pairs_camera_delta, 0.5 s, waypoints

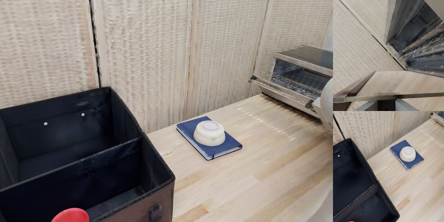R 534 -10 932, -41 -48 78, 64 45 62, 0. Camera 556, 2 -87 -50

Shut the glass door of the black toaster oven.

position x=+26 y=-33 z=+2 rotation rx=-1.8 ry=-1.9 rz=+22.0
